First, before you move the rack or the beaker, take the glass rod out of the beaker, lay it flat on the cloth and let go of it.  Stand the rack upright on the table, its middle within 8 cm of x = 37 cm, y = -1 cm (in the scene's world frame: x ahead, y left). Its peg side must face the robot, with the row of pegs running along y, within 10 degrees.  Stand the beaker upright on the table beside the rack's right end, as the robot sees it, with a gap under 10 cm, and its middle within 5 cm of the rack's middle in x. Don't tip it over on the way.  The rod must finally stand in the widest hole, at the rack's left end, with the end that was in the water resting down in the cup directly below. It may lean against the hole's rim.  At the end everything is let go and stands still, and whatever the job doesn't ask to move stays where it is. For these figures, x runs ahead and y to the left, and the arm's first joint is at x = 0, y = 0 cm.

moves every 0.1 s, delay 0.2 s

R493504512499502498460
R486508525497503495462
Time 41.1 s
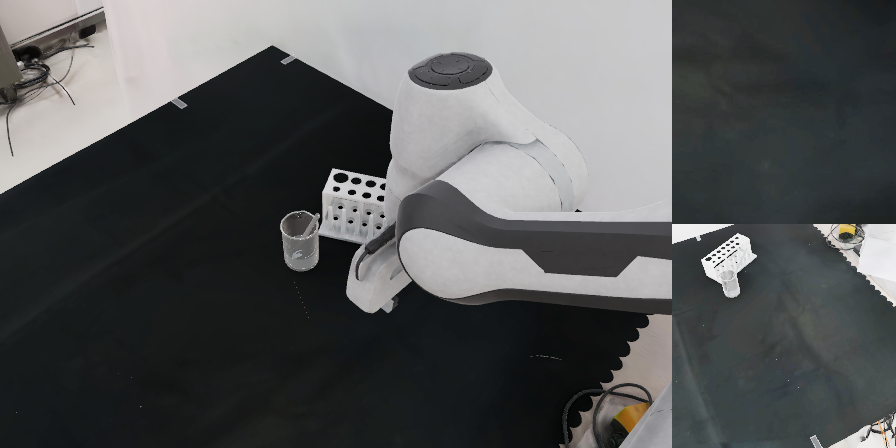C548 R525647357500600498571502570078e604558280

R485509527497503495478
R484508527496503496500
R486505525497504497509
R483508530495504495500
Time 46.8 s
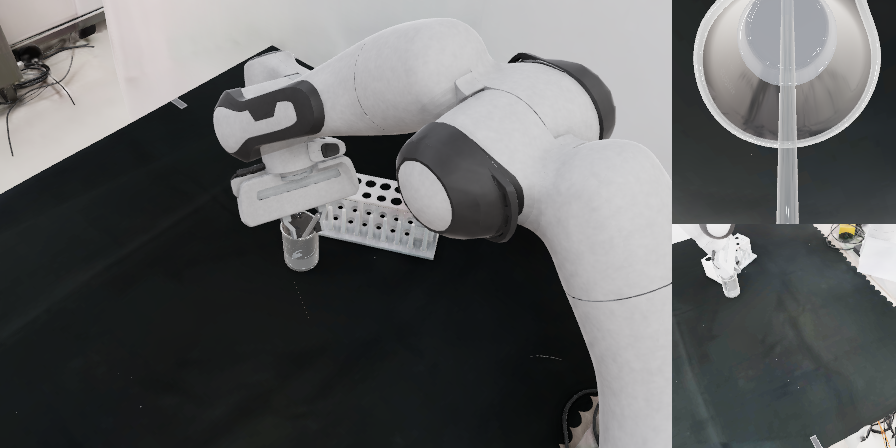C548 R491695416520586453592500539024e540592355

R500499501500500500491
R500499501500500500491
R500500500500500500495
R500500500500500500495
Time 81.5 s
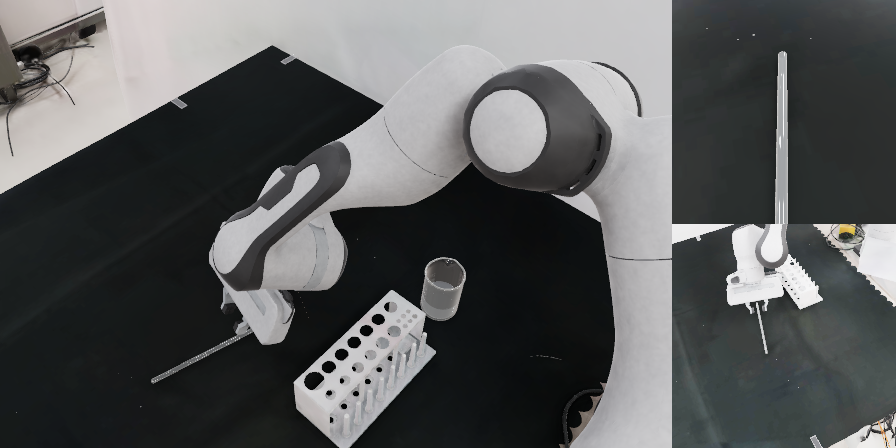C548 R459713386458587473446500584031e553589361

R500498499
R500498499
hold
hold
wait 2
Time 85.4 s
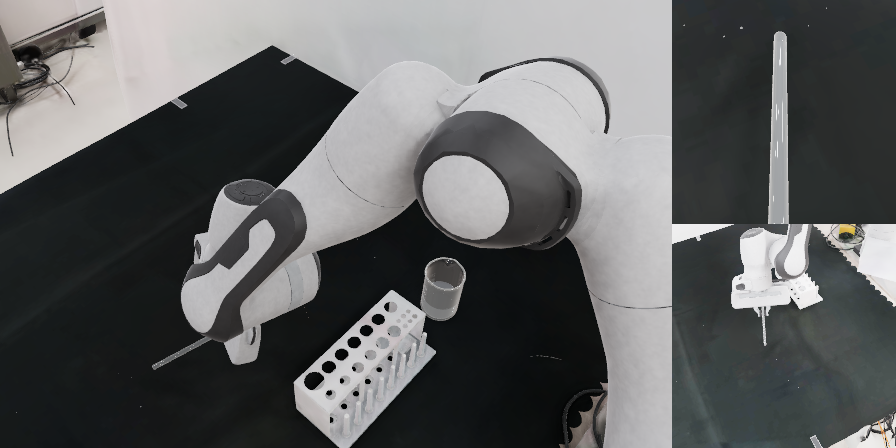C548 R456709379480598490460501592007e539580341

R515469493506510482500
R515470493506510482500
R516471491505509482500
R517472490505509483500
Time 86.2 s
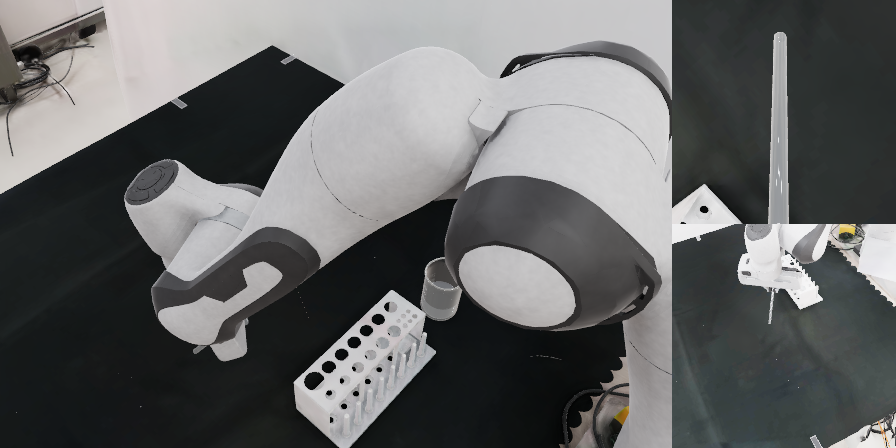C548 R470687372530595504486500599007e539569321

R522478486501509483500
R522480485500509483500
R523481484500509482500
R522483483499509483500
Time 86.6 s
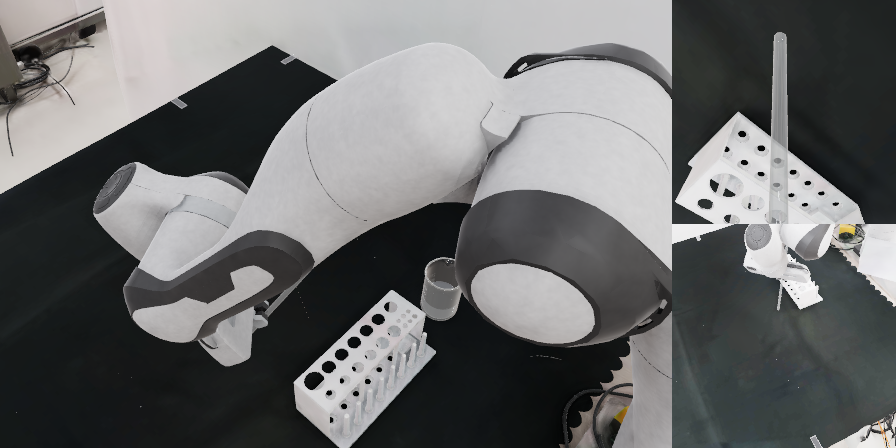C548 R480680366554584500500500600007e539568319

R521486484499508484500
R518488486498508487500
R514490489498506490500
R506493493498504495500
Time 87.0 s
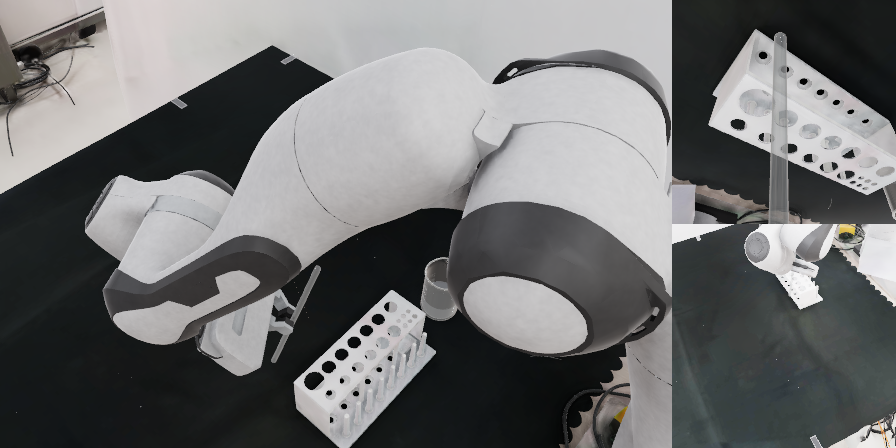C548 R489675360571569492512499599007e537569318

R505494493499503496500
R506494492499503495500
R507494492498503495500
R505495494498503496500
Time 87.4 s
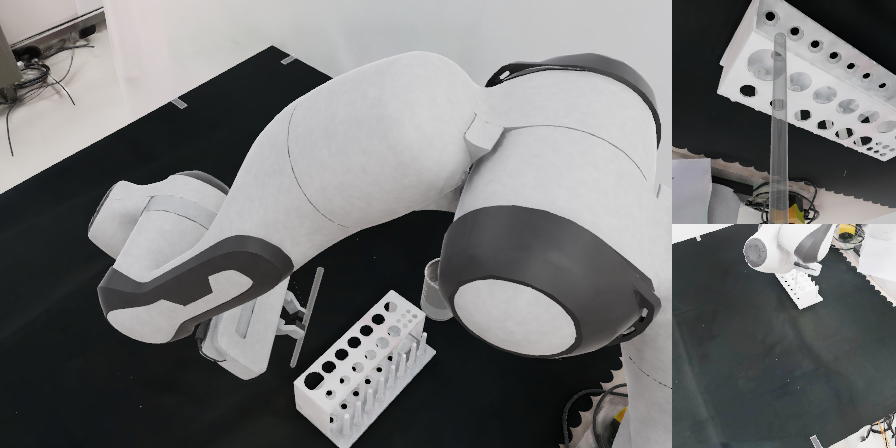C548 R493673358577563488516499599007e536570318

R505495495499503496500
R505495494499503496500
R504495493498503497500
R503495494498502498500
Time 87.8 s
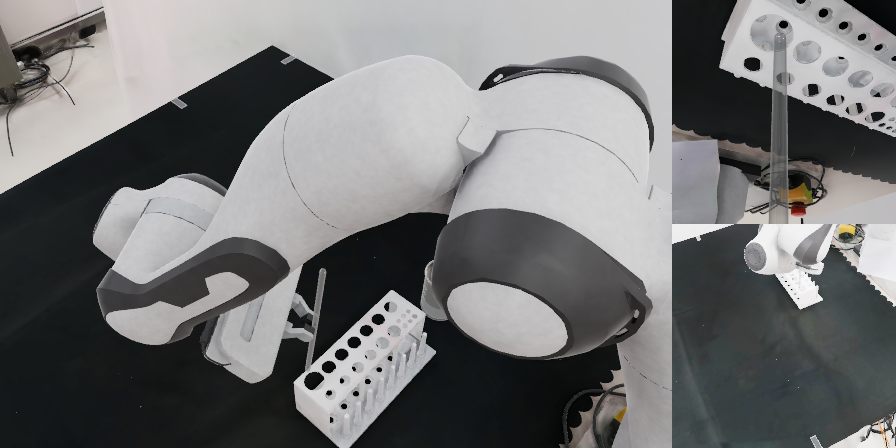C548 R495672356580558484520499598007e536571318

R501496497
R499497498
R499497498
R499497498
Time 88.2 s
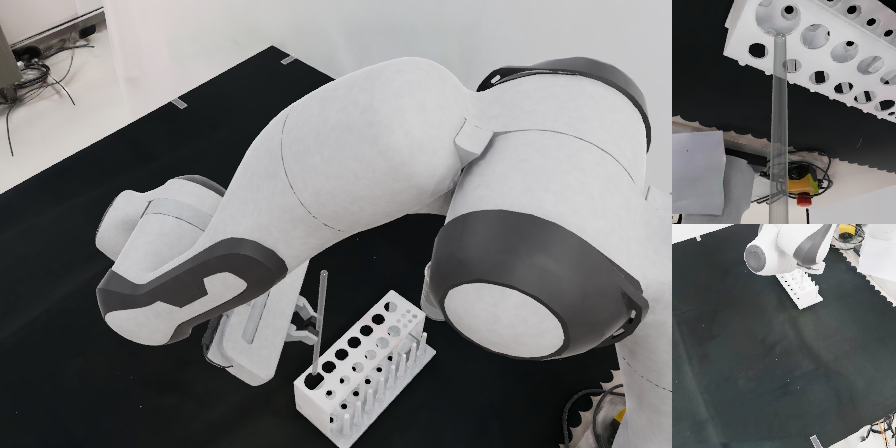C548 R496672356581556483521500598007e535571318

R500497498
R500498499
hold
hold
hold
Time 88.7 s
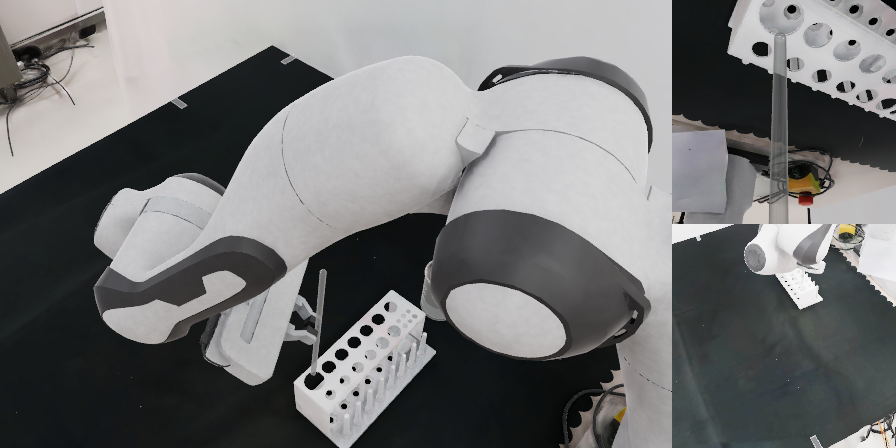C548 R496671355581556482521500598007e535571318

hold
R501511500
R502523500
R501533500
R500533500
R498529501
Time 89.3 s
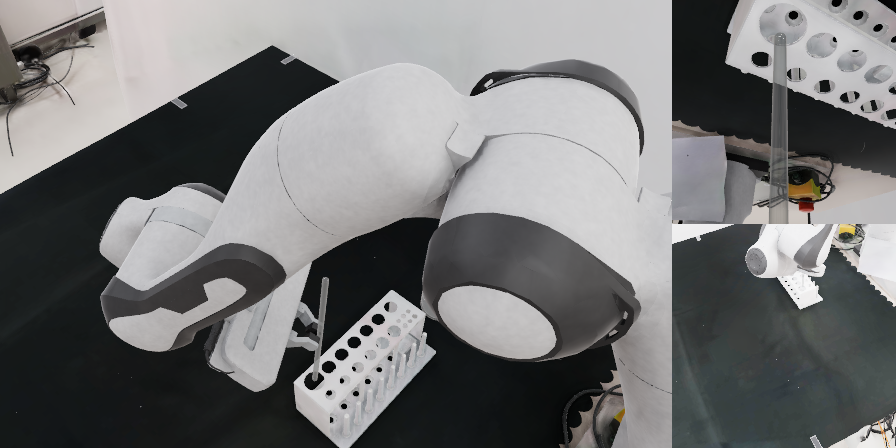C548 R497679355581556482521500598007e533573319

R498525501
R499520500
R499516500
R498513500
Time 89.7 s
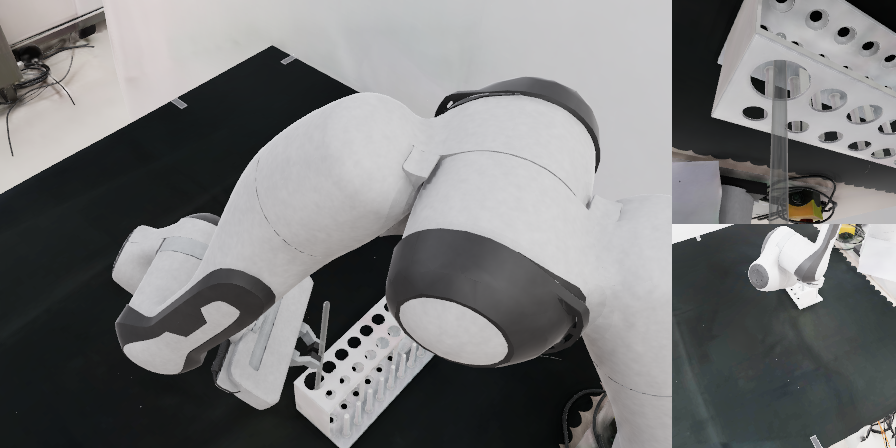C548 R497689355581556482521500598007e529577321

R499513500
R499511500
R498506500
R498505501
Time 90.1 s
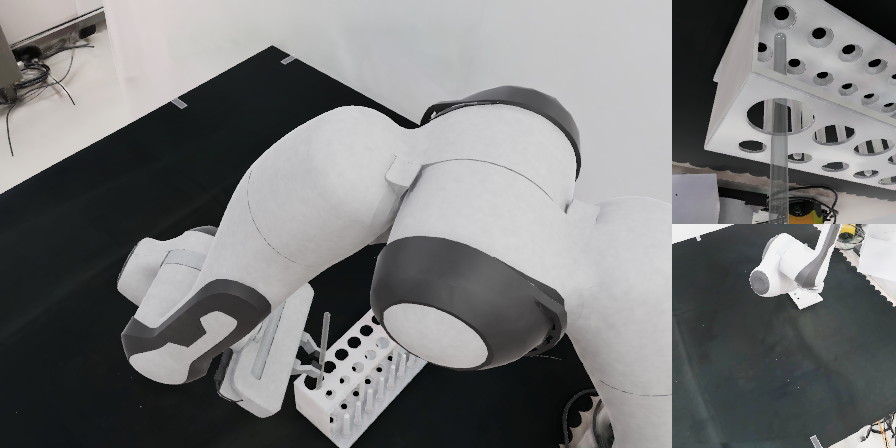C548 R497694355581556482521500598007e527579321

R498507501
R499509500
R499508500
R499506500
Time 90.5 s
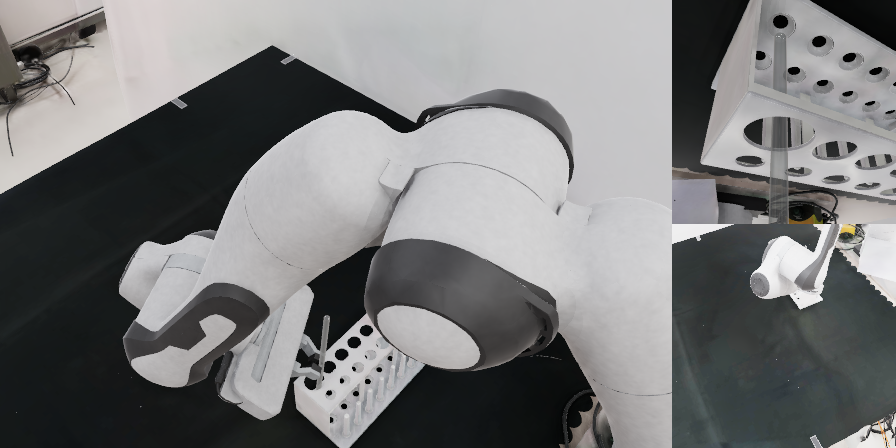C548 R497696355581556482521500598007e526580322

R498504500
R498503500
R498502500
hold
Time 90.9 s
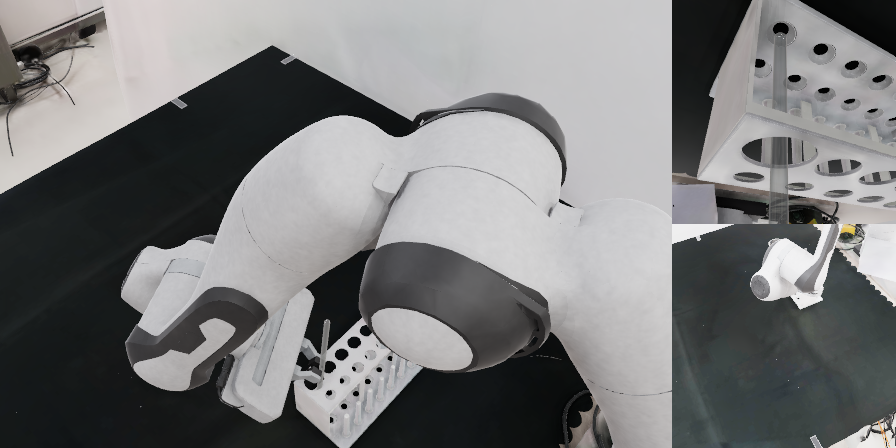C548 R497697355581556482521500598007e525581322

hold
hold
hold
hold
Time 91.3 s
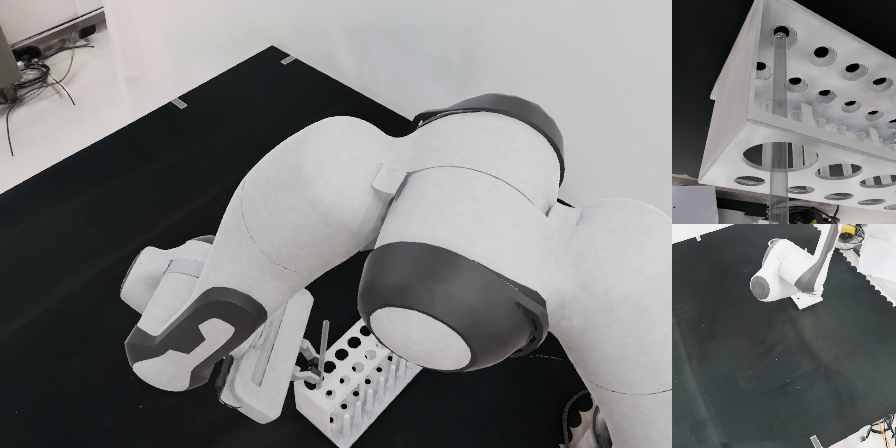C548 R497697355581556482521500598007e525582322

hold
R500500500500500500540
R500500500500500500540
R500500500500500500533
R500500500500500500511
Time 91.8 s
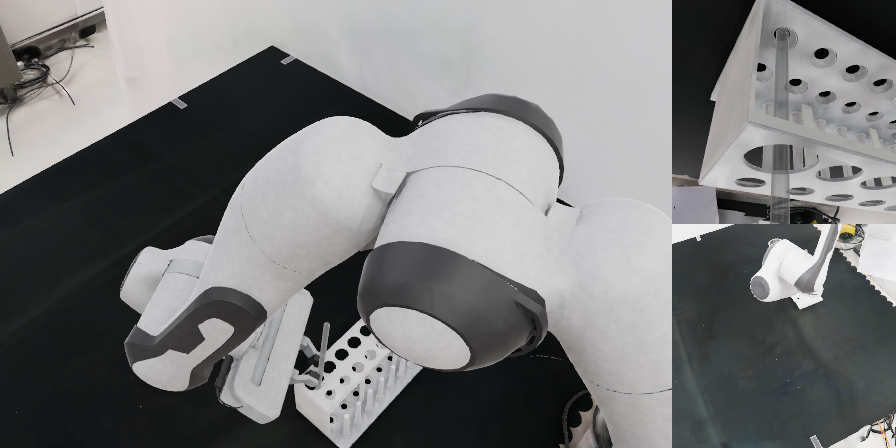C548 R496697355581556482522500598038e525582322

hold
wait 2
R490491503
R479482505
R471467507
